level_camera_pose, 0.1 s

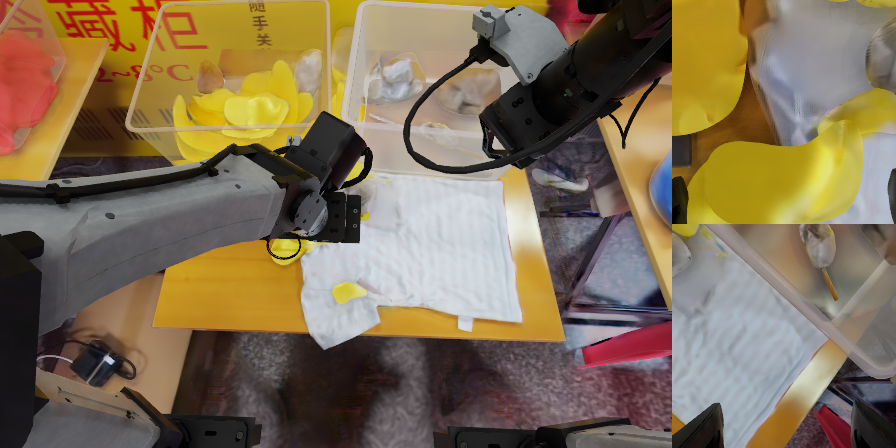R 193 331 282, -5 94 35, 81 -17 56, 64. L -45 516 267, 3 93 37, 100 -1 -5, 97. Camera 551, -2 89 45, 100 2 0
R548583321495594535581483556064 L489629317503593537600499495097

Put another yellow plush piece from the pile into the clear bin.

R548583321495594534581484556065 L488633316500594533600502495098
